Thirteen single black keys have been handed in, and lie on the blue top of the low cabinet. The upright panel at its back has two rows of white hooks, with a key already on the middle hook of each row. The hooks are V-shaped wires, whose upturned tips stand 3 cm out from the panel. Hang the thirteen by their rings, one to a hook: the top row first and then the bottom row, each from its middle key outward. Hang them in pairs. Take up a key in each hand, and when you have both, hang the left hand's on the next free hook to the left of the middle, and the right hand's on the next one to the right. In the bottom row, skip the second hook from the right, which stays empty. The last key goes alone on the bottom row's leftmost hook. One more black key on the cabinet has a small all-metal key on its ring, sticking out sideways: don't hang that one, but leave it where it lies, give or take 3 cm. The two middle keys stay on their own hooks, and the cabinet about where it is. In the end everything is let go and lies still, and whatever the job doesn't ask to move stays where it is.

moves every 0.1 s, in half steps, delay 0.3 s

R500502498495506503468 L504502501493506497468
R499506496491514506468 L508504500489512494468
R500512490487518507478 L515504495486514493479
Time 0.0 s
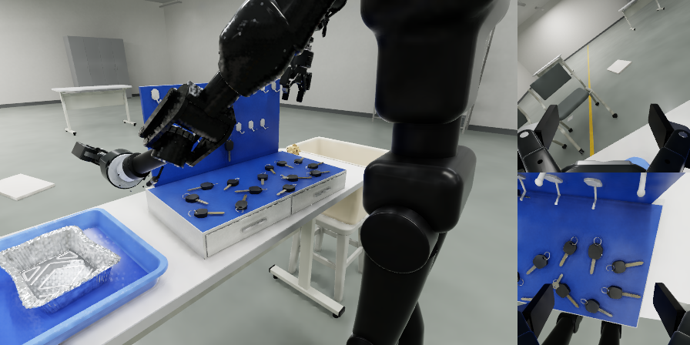C521 R525534500479598497434484427088e574431470 L405552408430506572438445444088e503494351

R503518485487518505495 L521506492484514491500
R503522485490516502500 L527508494484512493500
R503522485492514502500 L527508492487510495500
R503520483492512502500 L530510496489510494500
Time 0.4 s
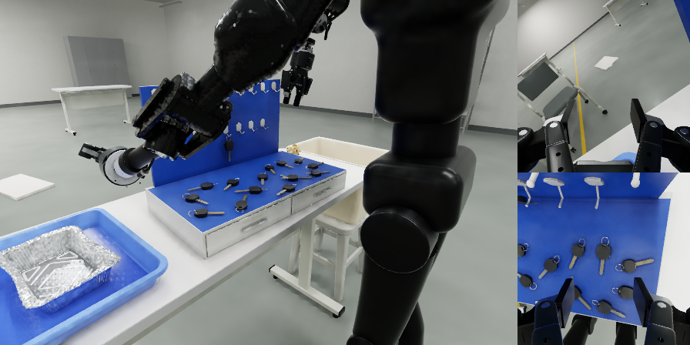C521 R525536498474596492427475437057e575432472 L408553409438516577430444456056e502492345

R502520481492510502500 L527508494491508494500
R500520482492510502500 L527508494491506494500
R500520480492510502500 L527510494491506494500
R500518480494510499500 L528510496491506496500
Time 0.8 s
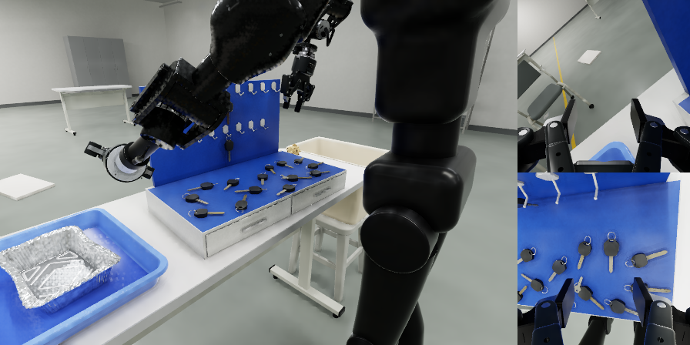C521 R525541495472595489422470445057e575434473 L413555409444525579425444465056e503490338

R500518480494510499500 L528508496493504495500
R498518478494508499500 L530508496493504495500
R499520478494508499500 L530508496493504495500
R499518478494508499500 L530510496491506496500
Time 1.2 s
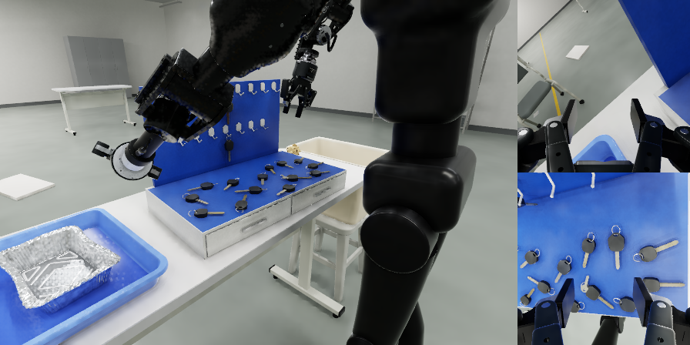C521 R526544492470594487418467453057e575435473 L419556409448531579422445470056e503488333

R499518478494508499500 L530510496493506495500
R499518478494508499500 L528508496493504495500
R499518476496508499500 L530508496493504495500
R499518476496508499500 L530508498493504495500
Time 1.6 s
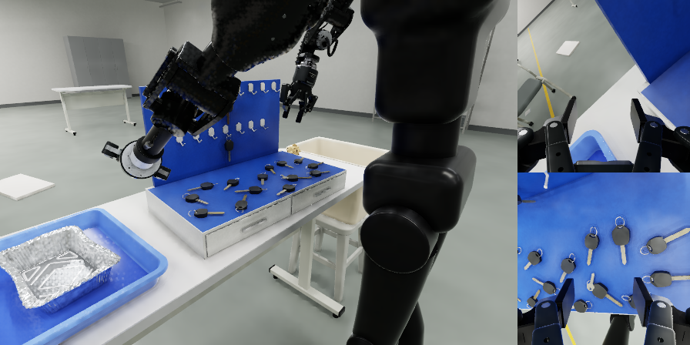C521 R526548488469594485415466460057e573437474 L424558409451537579420446476056e504486330

R499516476494508499500 L530510496493502495500
R499516478494508499500 L530508498493504495500
R499516476496508499500 L528508496493504495500
R499516474496508499500 L528508496493502495500
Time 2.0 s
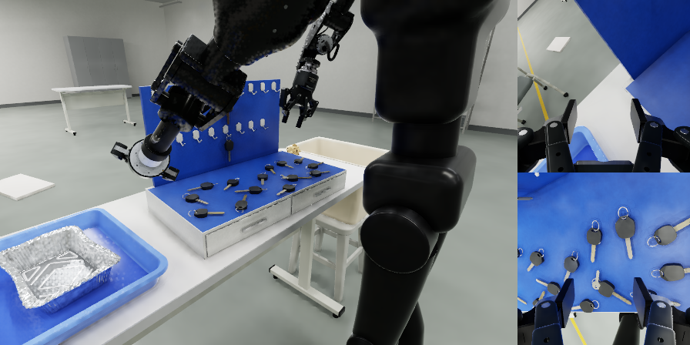C521 R526551484468593483413465466057e572438474 L430559408454542578417448480056e505485327

R499516474494506499500 L530508498493502495500
R499516476493506497500 L530506498495504495500
R499516476495508497500 L528506496495504495500
R499516476496508499500 L528508496493502495500
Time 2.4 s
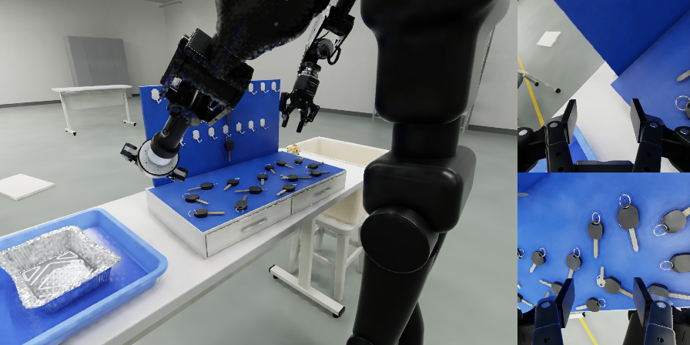C521 R526555479468593482411464473057e571440474 L436561408457547577415449484056e505483325

R499516476496508499500 L530508498493502495500
R497516476495508497500 L530508498493504495500
R499514474493508497500 L528508496493502495500
R499514474494508499500 L528506496495502495500
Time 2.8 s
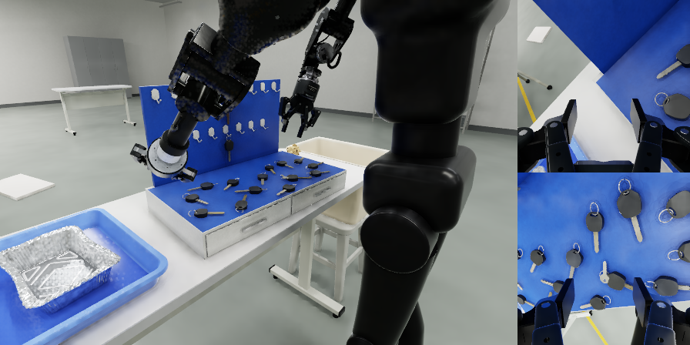C521 R526558475468593481409464480057e570442474 L441562408460552576413452488056e506482323

R499514474496508499500 L530506498495502495500
R497514474495508497500 L530508496493502495500
R499514474495508497500 L530508498493504495500
R499514476495508497500 L528506498495504495500
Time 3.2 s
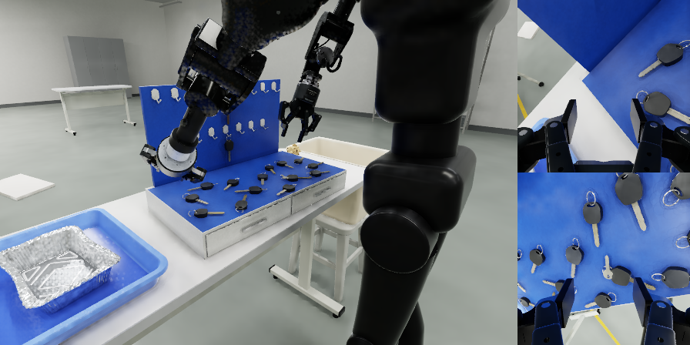C521 R525561470468592480407465487057e568444473 L446563408463556574412454491056e506481322

R499514474493508497500 L528506498495502495500
R497514474495508497500 L530508498493502495500
R499514474495508497500 L530508498493502495500
R498512472493508497500 L528506498495502495500
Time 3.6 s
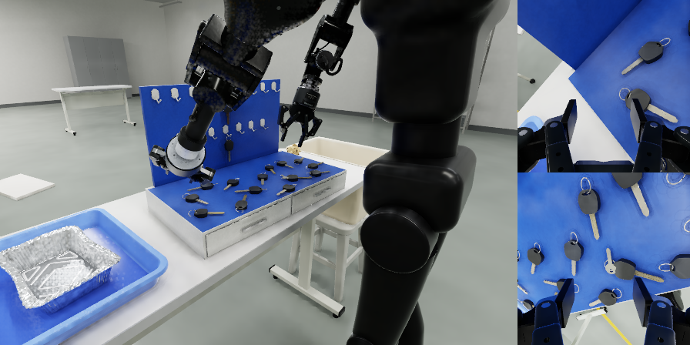C521 R525563466468592478406466494057e567446473 L452565407466560572410457494056e506480321

R499512474495508497500 L530506498495502495500
R499512474495508497500 L530508496493502495500
R500514471495510497500e504516509 L530508498493502493500
R501514473495510495500e504518511 L530506498493502493500
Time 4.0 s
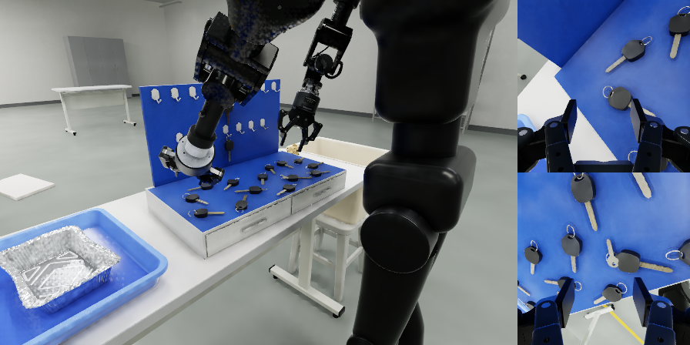C521 R525566461468592478405468502057e565448473 L457566407469565570409460497056e506480321

R499510474493510495500 L529504500495502495500
R495510476493510497500 L529504500495504495500
R495512475495510497500 L530506498493502493500
R497512474495510497500 L528506498493502493500
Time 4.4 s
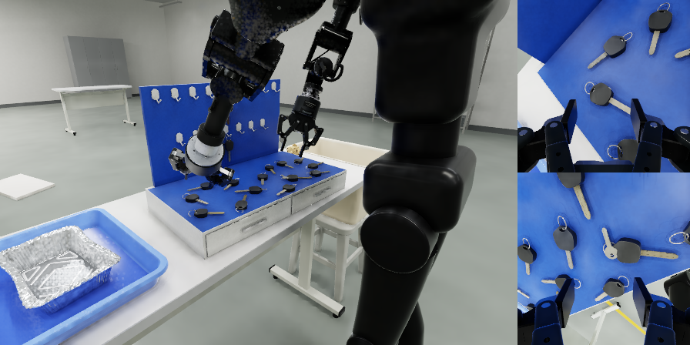C521 R525569456469592477405471509057e565451474 L463567407473569567407463500056e506480321

R499510474495510495500 L529504502495502495500
R499510474493512495500 L529506502494502493500
R496510472493512495500e506522509 L531506502494502493500
R496512472495512495500e506524511 L529504502493502493500
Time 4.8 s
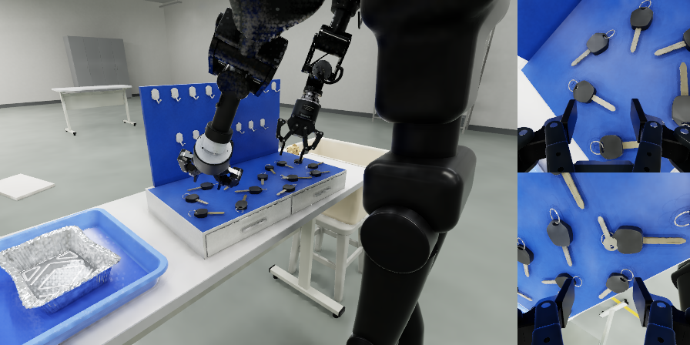C521 R525571451470592476405474518057e564453474 L469569406476573564406467503056e506480321

R497510474493514495500 L531506502493502493500
R497510476493514495500 L527504505494502493500
R498510478495512495500 L527504503494502491500
R496506482497508496500 L517502503497502495500
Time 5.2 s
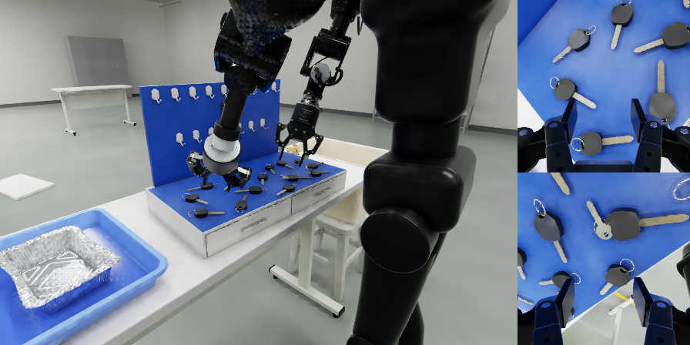C521 R525573446471592475407478528057e564457474 L474570406481578560404472505056e506481322

R497504484497508496500 L515502503497502495500
R497506484495510495500e508518509 L519504502495502495500e484494511
R497506484495510495500e508522511 L519502502495502495500e482494512
R496504493498508498500 L503496504
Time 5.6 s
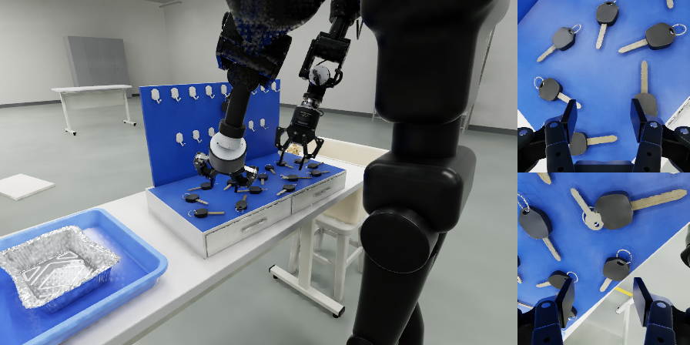C521 R525574442472592474408482536057e564460474 L478571406485581557403477507056e505481323

R496502493498508498500 L504500501496500499500
R498504490495510497500 L512504500495500495500
R498504488495510497500 L515502505497502495500
R498504488497508496500 L511502502497502495500e482490512
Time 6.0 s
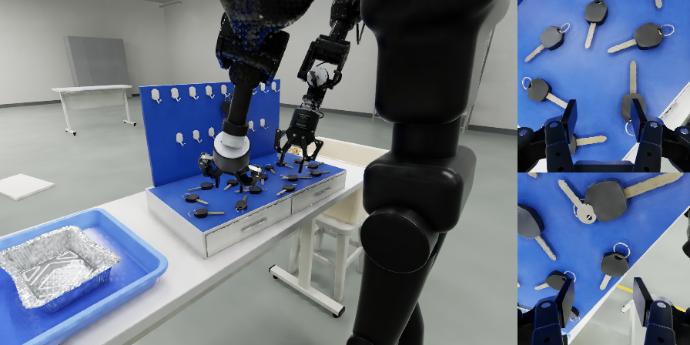C521 R525575440473593474410485542057e565462475 L481572405487583554402480508056e502481325

R496504491497506496500 L510502500495502495500e480488512
R496504493497506496500e510516508 L496498501
R499504494497508496500e512518510 L498500500496500499500
R499502494497510496500 L506504499495500495500
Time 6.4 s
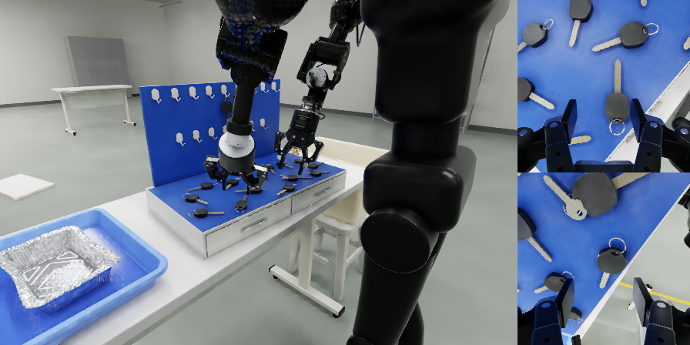C521 R525576437474592473413489547057e565464475 L485573406492585552402485510056e501480327

R497502496497508496500 L505502503
R497500496498506498500 L506502501497500496500e482486512
R499502494498506498500 L508502498e478482513
R499502494498506498500 L490496502498500500500
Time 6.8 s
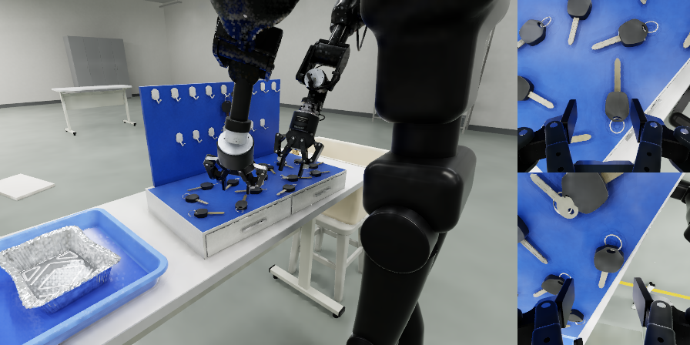C521 R525577436475593473415492552057e566466476 L485573406494586550401487510056e499480329

R499502494498504498500 L492498502498500498500
R497502496500504498500 L500502498
Re509514506 L502502500498500498500
R497500496498504498500e512516508 L506502499495502497500e481486516
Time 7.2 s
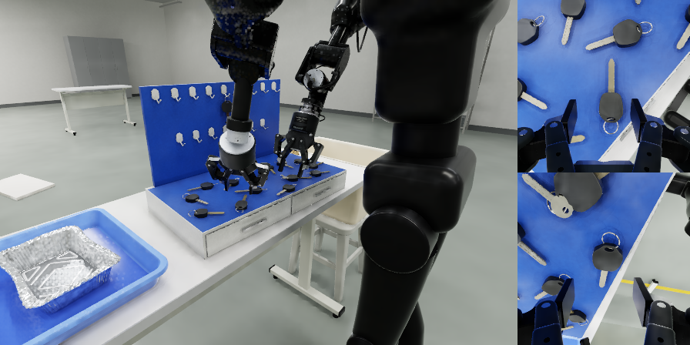C521 R525577435475593472417494555057e566467477 L486574406496588548401490511056e496478331

R500502498495510497500 L504502499494502493500e476482521
R498502500497510495500 L489496504495500497500
R498502500499508496500 L493500504495500497500
R498502498497508496500 L504504501494500493500
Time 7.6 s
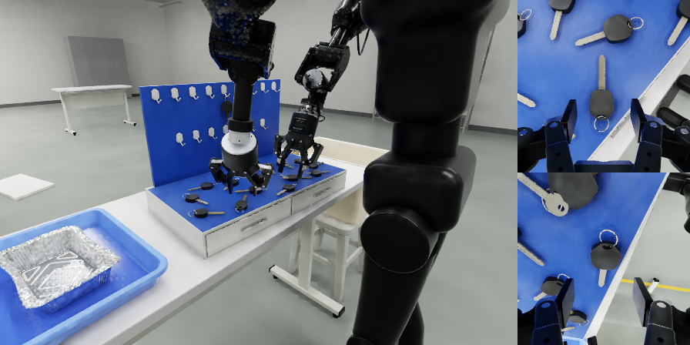C521 R525577434476593472419497558057e567469477 L488575405500589545401494512056e494477333

R499502496497508496500 L502502502494500493500e479484525
R498502498500506498500 Le478478521
L485494507
L489496504
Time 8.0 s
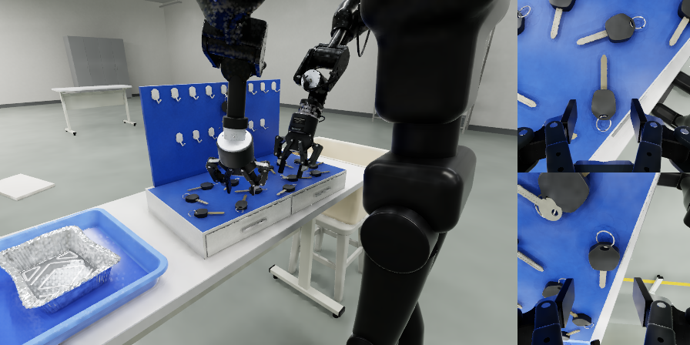C521 R526578434477593472423500563057e567470477 L490576405505591541401500512056e492475336

hold
hold
hold
hold
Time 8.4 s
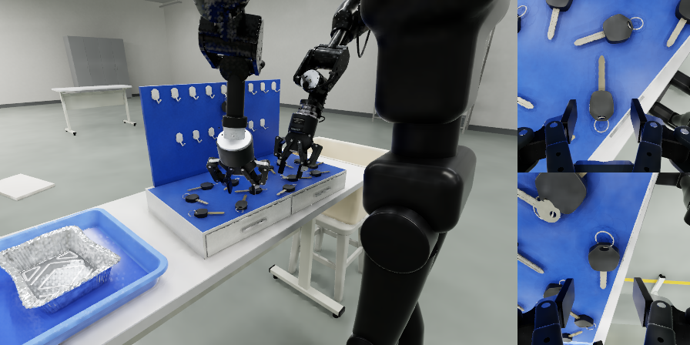C521 R525578433477593472423500564057e567471477 L488575406504591542401499512056e490474338

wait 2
R500508500 L498510500
R500518500 L498518500
R500524500 L502524502
R502528502 L506526501e494500520
R502526500 L506526501e490498520
R504524499 L493518507
R504516499e509522502 L497512507
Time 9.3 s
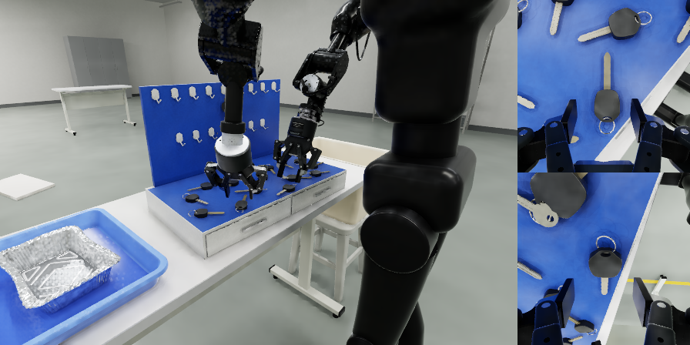C521 R525582434476593472423500564057e567474476 L488580405504591541401499512056e490475339

R504512499e511518504 L504512501
R500506500 L504506501
L504504501e492492512
R500500502498498498462 L504502501500502498460e490490510
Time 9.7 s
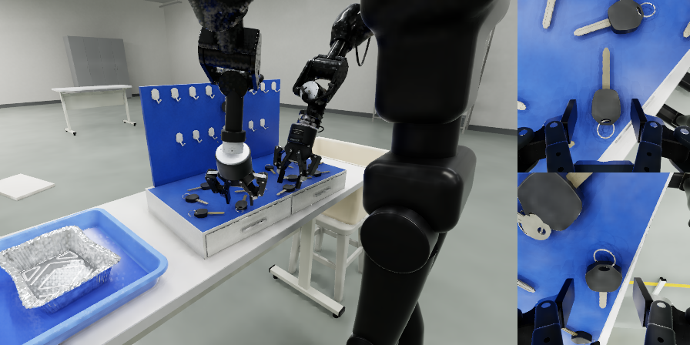C521 R525586433477593472423500564057e567477476 L487582406503591542401498512056e489474342

R502500500498498498462 L495496505500502502460
R500500502500500500474 L496498503500500500471
R500500500500500500487 L502500500500500500487
R502500500500500500487 L504500499500500500487
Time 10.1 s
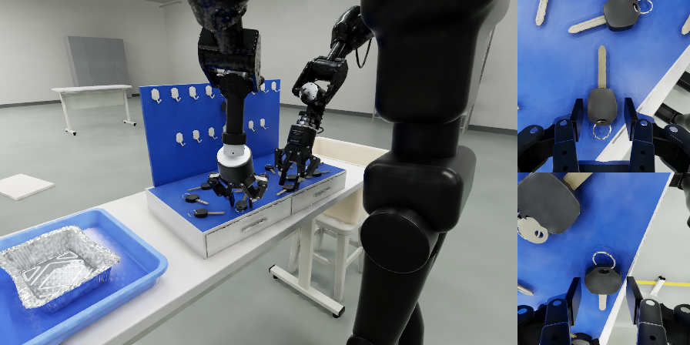C521 R525586433477593471423501564033e567478476 L487583406504591541401499512029e488474343

R502500500500500500487 L502500500500500500487
R502494500 L502494500
R500486502 L500486500
R498478502 L498476502
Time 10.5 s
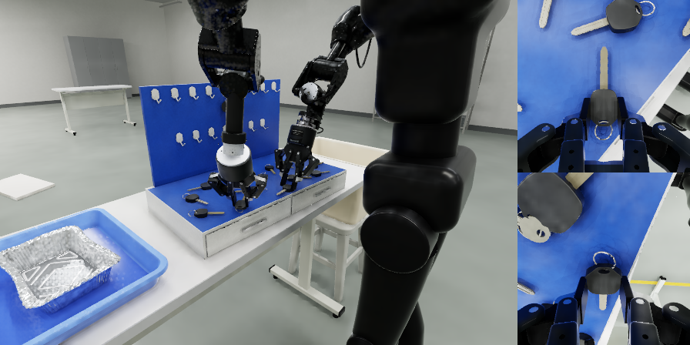C521 R525586433477593471423500564033e568477476 L488583406504591541401499512029e488474343

R496472501 L496470503
R496474501503486504490 L496474503504514507490e484468503
R495480503507474507490e498482502 L495480505505526513490e483466508
R495484507510468508490e496482501 L487476515506532517490
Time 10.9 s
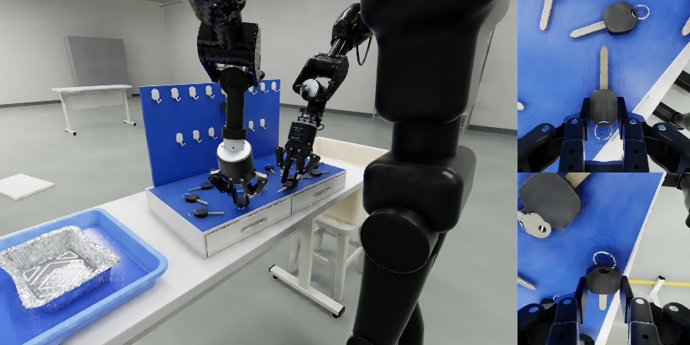C521 R526582433478593471423501564033e568475477 L488579405504591541401499512029e487471342

R493482507508466511490 L488476521508534519490
R491482514510468510490 L495480517506532517490
R491482514510468508490 L496480519505530515490
R488480513508470509490 L494478522505528515490
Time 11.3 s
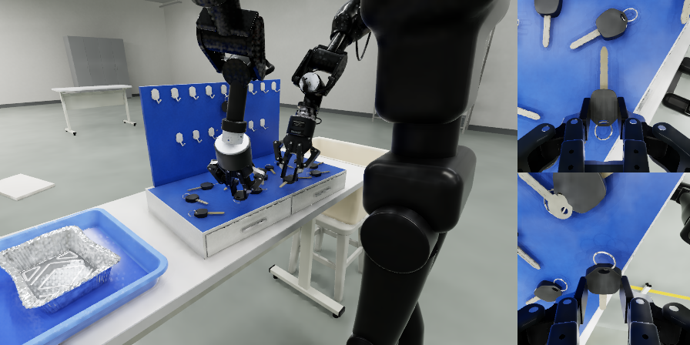C521 R524579435478593472411493545033e567471477 L487576407503590543406487533029e485467343

R487480517508474511490 L492478522505526515490
R488480519508476511490 L493478524505524515490
R490480520508476509490 L493478524505524513490e489480517
R488480521508478509490 L493478524505522513490e490478518
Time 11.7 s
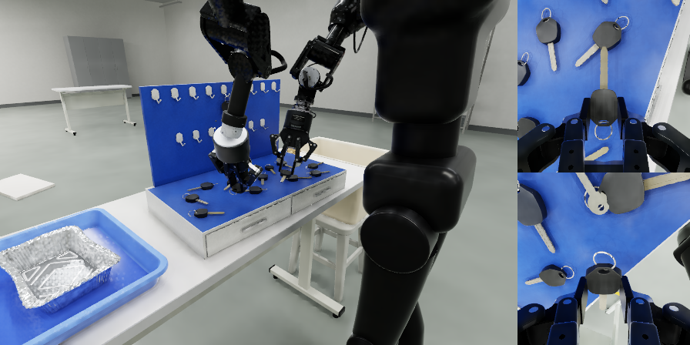C521 R521575439478594473404484524033e565466476 L486572411502589545417476551029e484464344

R486482521508480509490e507488505 L488474529505520515490
R486482521508482509490e507490507 L490476529505520513490
R483480518506484509490 L493478526503520514490
R486478519506484509490 L495478526503520514490
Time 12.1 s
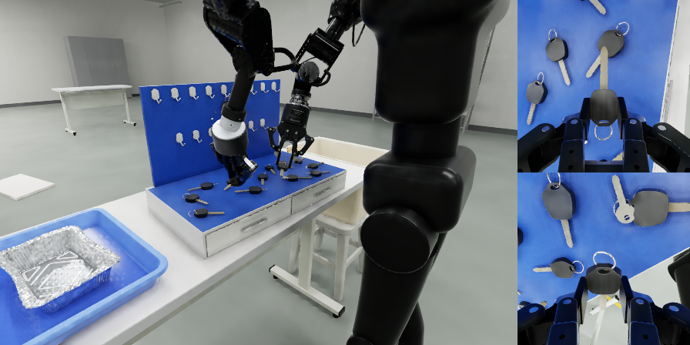C521 R519572444477594475403478507032e565462476 L485568415501588547429467562029e482460346

R486480521508484509490 L497480527504518511490
R486482521507484507490 L495480526504518511490
R486480519506484507490 L495480524502518512490
R486480523506486509490 L495480526502516512490
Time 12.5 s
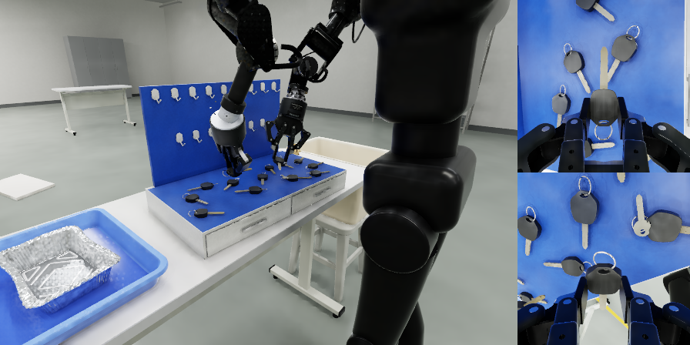C521 R515568447474594476404472494032e566459476 L483564419499587549442460570029e481458349

R486480523508488509490 L495480526503516514490
R486480521508488509490 L497480525502516512490
R486480519506486509490 L497480525502516512490
R488482519506486509490 L493480526503516514490
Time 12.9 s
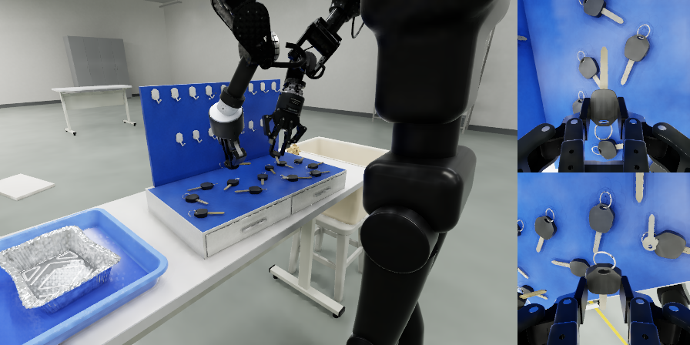C521 R512564452472593478407468482032e567456476 L482560424497586551454454576029e480456351

R486480521508488509490 L495480524502516512490
R486480521507490507490 L495480526502516512490
R486480519506488509490 L495480526500516512490e497484523
R484480522506488509490 L497480525500516512490e497484523
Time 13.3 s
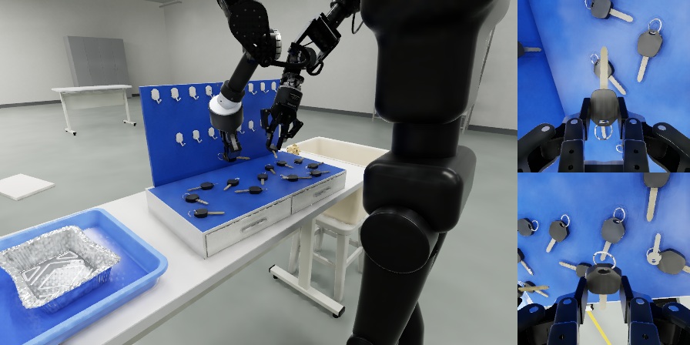C521 R509560455469593480411464471032e568453476 L480557428495585552467449580029e480454353

R486480521508490509490 L496476529503516514490
R486480521508490509490 L495478527503514514490
R488480519508490509490 L495480524500514512490
R486480519508490509490 L495480526501514514490
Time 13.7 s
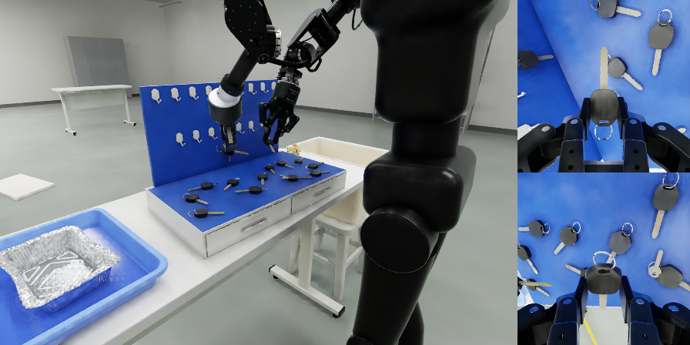C521 R506556459466592482416461462032e569450476 L479553432493584553481446582029e479452357

R486480519508490509490 L495478526503516514490
R488480519508490509490 L499480525502516512490
R488478521508492509490 L497480523501514514490
R488478519508492509490 L495480526501514514490
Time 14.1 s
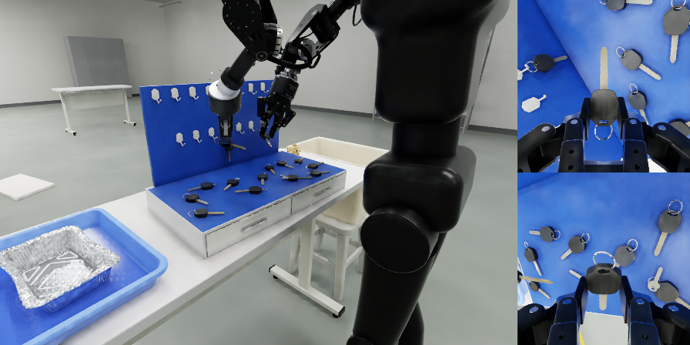C521 R504552463462591484421459454032e570448476 L478549437490583555495445583029e479450360

R487480517508490509490 L497480525501514514490
R487480517508490509490 L495480526501514514490
R488480519510492508490 L495480526499514515490
R488480521510492510490 L495478526499514516490
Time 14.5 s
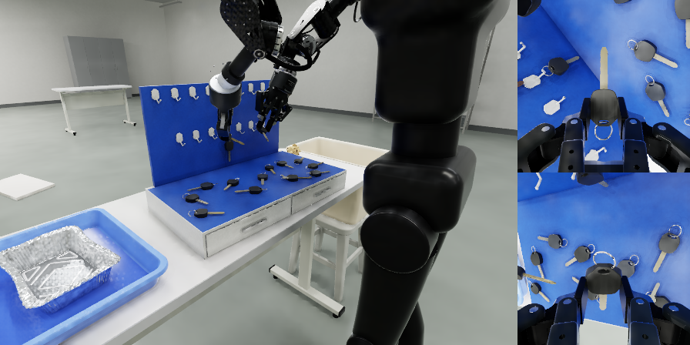C521 R501548467458590487427458446032e571445476 L477545441487582556508445583030e479448363

R488480519510492510490 L493476526501516516490
R490480518510494508490 L495478524501516516490
R487478517510492510490 L493480524499514516490
R487478517512492510490 L493480524500514518490e502498510
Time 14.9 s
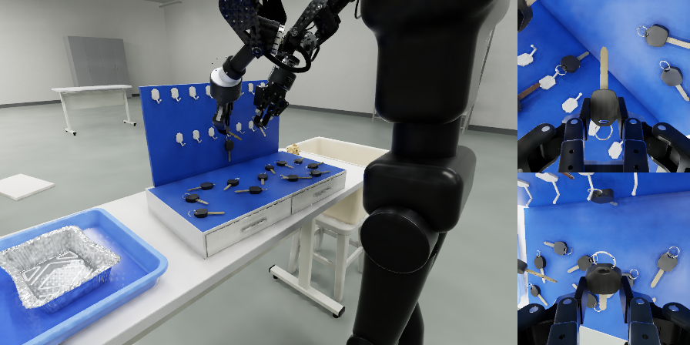C521 R498544471453588491434458438032e572443476 L476542445484581557523447581030e479446367

R490480518512494510490 L493478526500516518490e501500506
R489478517512494510490 L494482520497514517490
R489480517512494510490 L494480522498514519490
R487478517515494511490 L495476526498516521490
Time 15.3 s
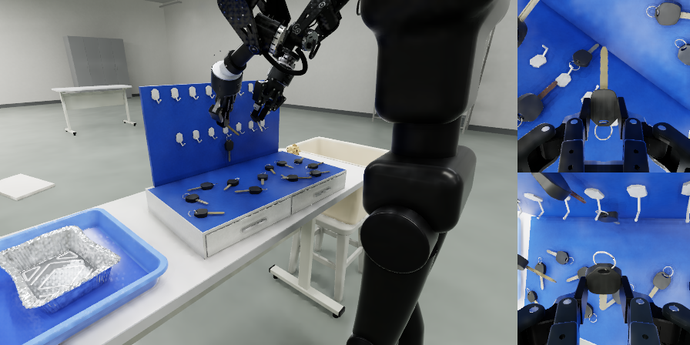C521 R495539474447585495440459432032e573441476 L475538450480579559538451578030e480444370

R489478517515494511490 L495478524498516521490
R489478517517496513490 L493478524499518523490e502500510
R489478517519496512490 L493478524497518525490e502502508
R493480514521496512490 L493482518495516526490
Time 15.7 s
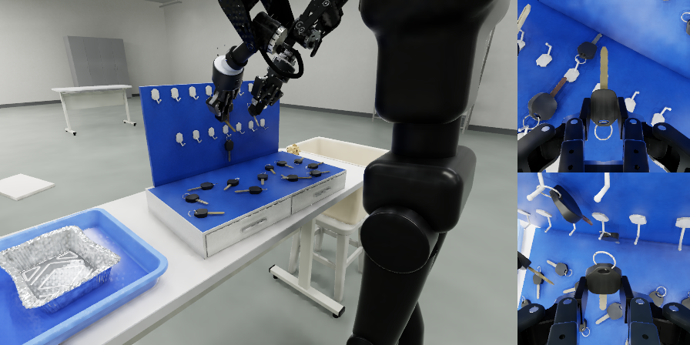C521 R493535478441581502446462425032e574439475 L474534453476577559553459575030e480442373

R491478514521498514490 L495482517495518527490
R492482512525500513490 L496478521496520529490
R492482512529502514490 L496480519494520532490
R495486503527502513490 L499482516494518530490
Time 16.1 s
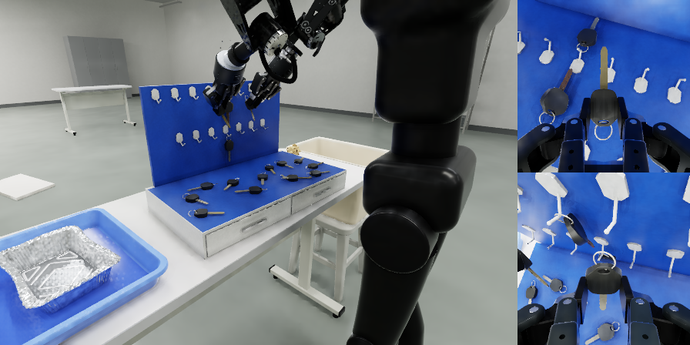C521 R491529481433573512451469419032e574437474 L472531457469574560568473568030e481441376

R498490500525502511490 L501486514493516528490e509498523
R500496498515500505490 L502490510495510517490e502502508
R501502496
hold
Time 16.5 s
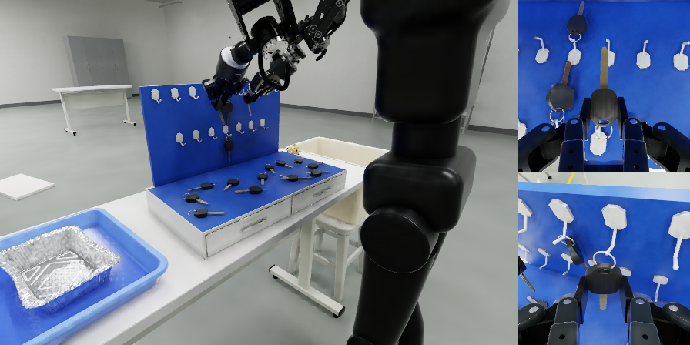C521 R489524484427562528451481415032e571436471 L472528459461569561580493559030e483439382

hold
hold
R496500501 L501504504
R495502503500500502490 L497506505
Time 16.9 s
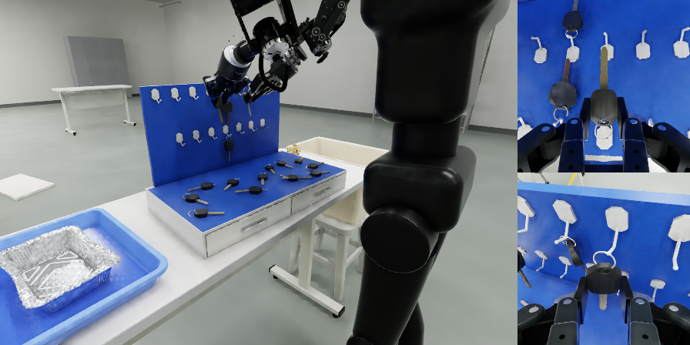C521 R490525483427561529451482415032e570436470 L471528459460569561581495558030e483439383

R491504508 L494506509
R490506510 L492506512
R488506511 L493506514e497512495
R488508511 L495508515e497514495
R488508513 L489510508
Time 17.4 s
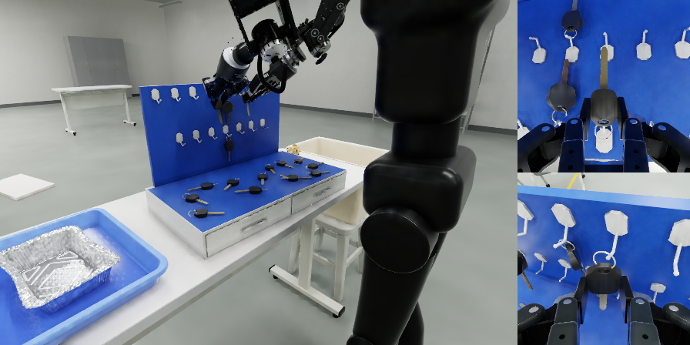C521 R488525485426561529451482414032e569437470 L470529461460569561581495558030e483441383

R490508512e502516512 L489512506
R492508510e502516512 L493512507
R493510507 L495512505
R495508505 L497510505502500498514
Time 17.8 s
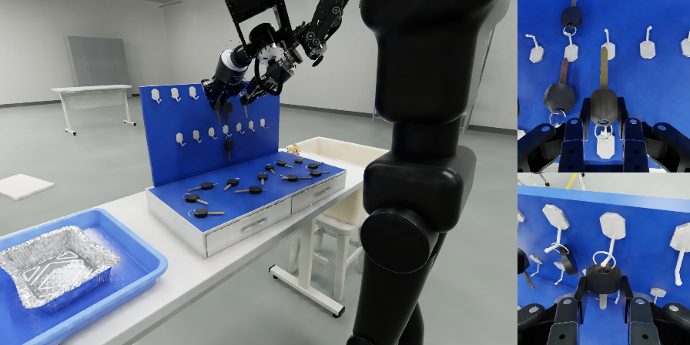C521 R486527486426561529452483414032e568439471 L469530463460569561581495558030e483443382

R496506501 L498508502502500498509
R496504499498500500514 L498504502500500500506
R498502498498500500509
R500502498498500500505
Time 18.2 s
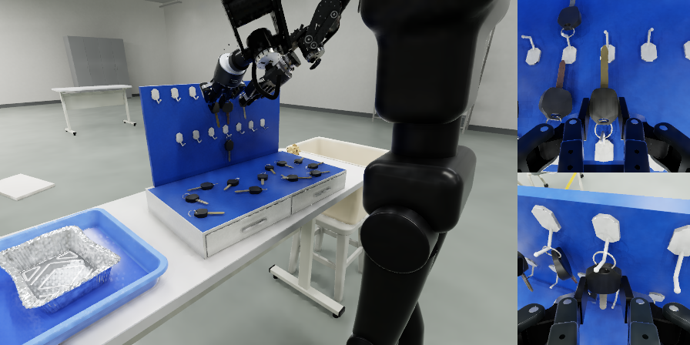C521 R485528488426561530451482415032e568441472 L468532464461568561581494558038e483444383

hold
hold
hold
R505498497 L503498495
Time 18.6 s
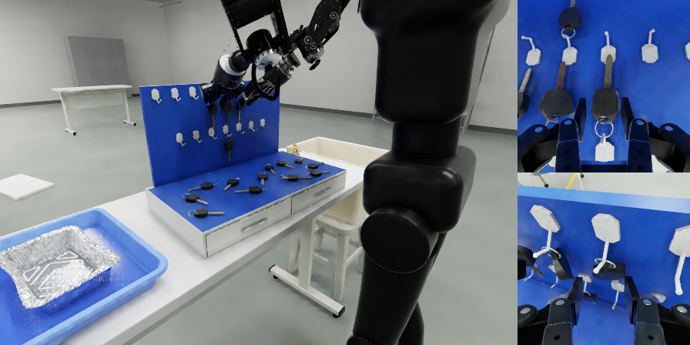C521 R485529488426561529451482415041e568441472 L468532464461568561581494558038e483445383

R511496496 L506496491
R519492492 L513494483
R523490491 L512492479
R525496491505492495500 L512494481494508501500
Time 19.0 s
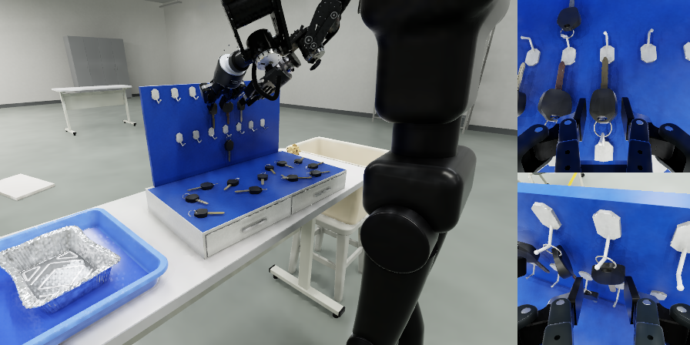C521 R486529487426561529451481415041e569441472 L469532463461569561581495558038e483444383

R525502493508484490500 L511496483489514504500
R525508493506484489515e515490505 L510498488483520508500
R524512495506486489515e512496508 L510502490481526508500e499468484
R524516495504490491510 L510504490483526508518e499470486
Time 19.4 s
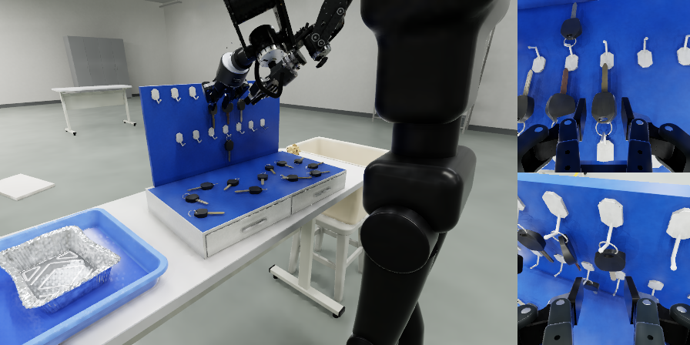C521 R490528484427563526456485412041e571438473 L471532459462571560584499554038e483441381

R524518495505490493500 L507508484483522508518
R521518494505490493500 L511510485483522508511
R521518494503492493500 L512510489485522507500
R521520492503492493500 L512514487487522505500
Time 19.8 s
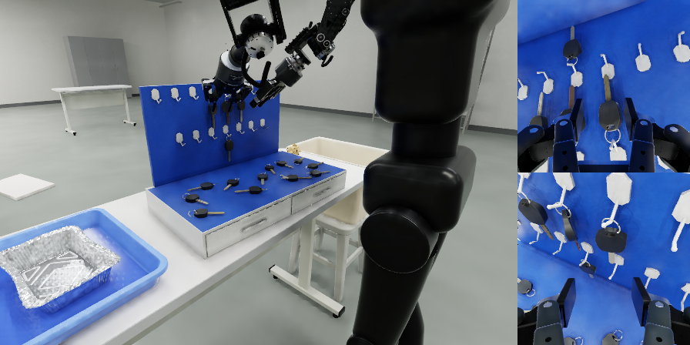C521 R494531482429567522463491407054e572437473 L473534456469577556592510538054e483436380

R523522493505490493500 L510514488487520505500
R523522491504490491500 L508514488487518507500
R523522491502492491500 L511514492489520506500
R521522492503492493500 L512518489489518504500
